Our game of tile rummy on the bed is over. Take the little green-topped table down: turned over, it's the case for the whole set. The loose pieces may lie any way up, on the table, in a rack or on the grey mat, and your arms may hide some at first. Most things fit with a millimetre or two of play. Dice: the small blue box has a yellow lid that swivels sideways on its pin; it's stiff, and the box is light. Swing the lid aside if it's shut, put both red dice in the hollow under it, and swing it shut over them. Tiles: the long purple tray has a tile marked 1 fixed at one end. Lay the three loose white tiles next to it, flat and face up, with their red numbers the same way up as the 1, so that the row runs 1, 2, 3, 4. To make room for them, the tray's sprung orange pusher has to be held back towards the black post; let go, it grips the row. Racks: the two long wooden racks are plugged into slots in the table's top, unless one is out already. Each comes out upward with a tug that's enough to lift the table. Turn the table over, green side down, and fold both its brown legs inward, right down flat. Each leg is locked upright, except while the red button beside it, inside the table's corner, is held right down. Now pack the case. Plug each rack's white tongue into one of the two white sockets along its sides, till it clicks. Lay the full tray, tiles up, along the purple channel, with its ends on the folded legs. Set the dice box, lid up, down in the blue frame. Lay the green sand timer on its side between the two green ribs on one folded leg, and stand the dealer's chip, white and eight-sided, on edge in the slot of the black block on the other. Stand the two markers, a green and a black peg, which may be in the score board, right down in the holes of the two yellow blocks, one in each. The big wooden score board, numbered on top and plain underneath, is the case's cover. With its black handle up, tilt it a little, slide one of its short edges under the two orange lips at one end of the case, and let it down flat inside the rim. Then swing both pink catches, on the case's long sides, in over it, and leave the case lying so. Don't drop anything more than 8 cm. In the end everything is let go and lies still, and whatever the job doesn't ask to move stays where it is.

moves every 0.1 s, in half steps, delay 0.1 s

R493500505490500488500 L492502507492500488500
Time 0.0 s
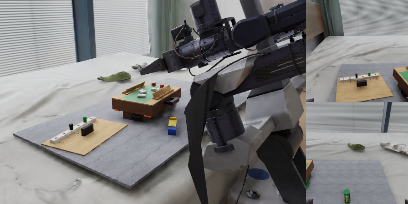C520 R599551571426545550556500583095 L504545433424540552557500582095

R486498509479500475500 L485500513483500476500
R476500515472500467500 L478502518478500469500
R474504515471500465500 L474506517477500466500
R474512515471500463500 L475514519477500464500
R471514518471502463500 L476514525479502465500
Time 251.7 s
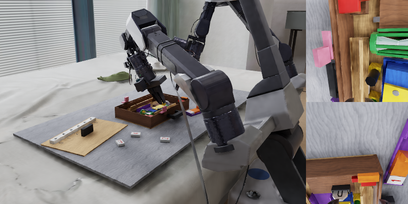C520 R534591537469587462575498434042 L512596513547588497427541555012

R567492502512508492500
R562490499510508494500
R560490499510508494500
R557492500510508494500
R556492498508506493500
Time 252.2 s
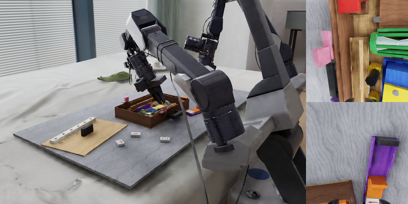C520 R549591538474593473569498428042 L512596513547588497427541555012

R537492498505504495500
R527500500505502497500
R520510500505502497500
R521514498505502497500
R517510498505502497500
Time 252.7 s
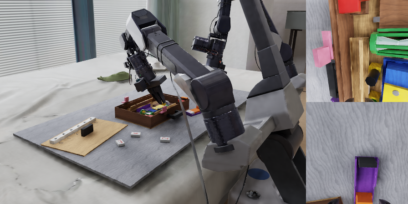C520 R557591539477595479566499425042 L512596513547588497427541555012

R517510496503502497500
R515510497503502497500
R515510497
R515510497503502497500
R511508498
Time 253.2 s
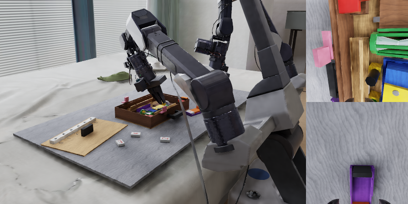C520 R561594539479596483565500424042 L512596513547588497427541555012

R507504497
hold
hold
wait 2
R509528504
R516558510
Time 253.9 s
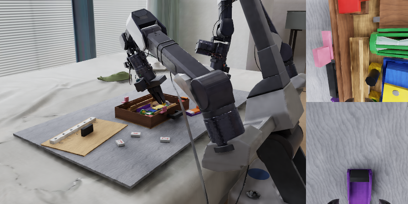C520 R561595538479596483564501423042 L512596513547588497427541555012

R520548511
R515538505499500494500
R502530500
R502528502
R506522501
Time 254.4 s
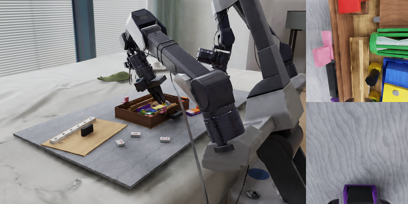C520 R563604539479596483564500423042 L512596513547588497427541555012

R502510500500500498460
R502504500500500498460
R502502500500500498465
R502504500500500498476
R503504503500500498476
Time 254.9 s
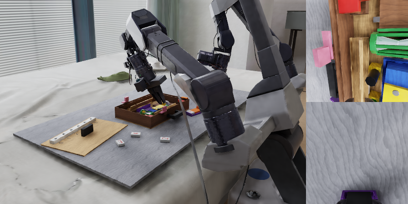C520 R563605539479596483564500423026 L512596513547588497427541555012

R503504503500500498476
R502484500
R502464500
R522468513502484500490
R528480522499472506490
R524492522500484502490
R524498522500488500490
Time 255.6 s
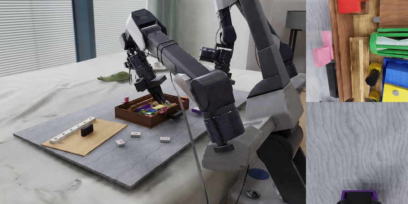C520 R568602541483597481573499432026 L512596513547588497427541555012

R522498519500482502490
R526498522502484500490
R519498516500490502490
R508504508
R501510506
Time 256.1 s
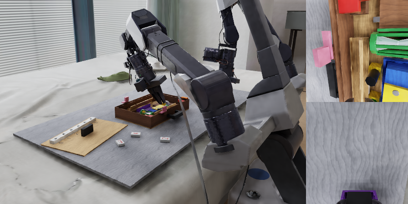C520 R574602544486597479582499442026 L512596513547588497427541555012

R498514502
R502516500
R502512500
R502512502
R500512502
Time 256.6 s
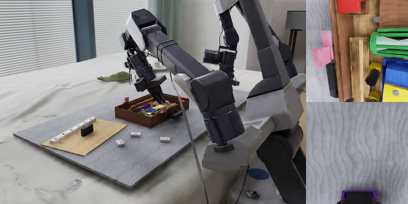C520 R574604545485596479581500442026 L512596513547588497427541555012

R502508502
R502504500
R503504503
R502504500
R502504500
